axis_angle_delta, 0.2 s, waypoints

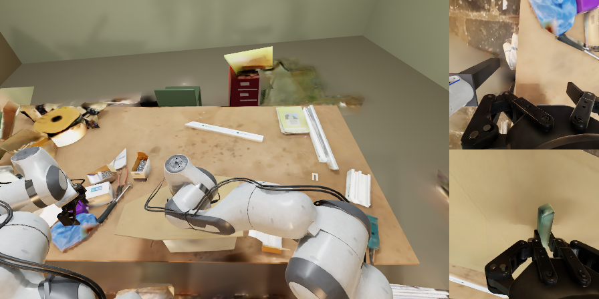R 415 106 271, 17 7 -98, -25 97 2, 18. L 381 499 318, -1 0 -100, 100 0 -1, 88. Camera -90 -39 1121, 69 -3 -72, -7 -100 -2

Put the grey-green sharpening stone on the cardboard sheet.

right position: 0.3 -0.6 0.7; rotation: -0.37 -0.59 -0.72 2.5; gripper: 0.0
left position: 0.0 0.0 0.0; rotation: 0.04 -0.42 -0.90 0.1
